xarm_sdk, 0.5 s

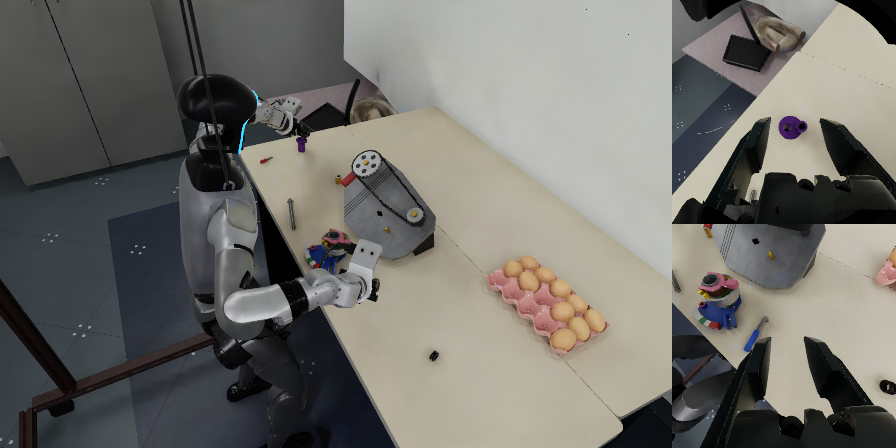R 239 -228 108, 55 55 -63, 69 -72 -3, 35. L 319 447 78, 66 41 -63, 53 -85 1, 56. Camera -68 -805 863, 28 68 -67, 93 -38 0
right.set_servo_cartesian([238.8, -228.1, 107.9, -176.9, -50.6, 41.1])
right.set_gripper_position(359)
left.set_servo_cartesian([318.8, 446.6, 77.8, 179.3, -50.7, 32.7])
left.set_gripper_position(585)

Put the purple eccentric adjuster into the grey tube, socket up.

right.set_servo_cartesian([241.3, -235.0, 107.9, -178.5, -49.9, 40.9])
right.set_gripper_position(375)
left.set_servo_cartesian([319.1, 448.6, 59.2, 179.3, -51.5, 34.2])
left.set_gripper_position(582)
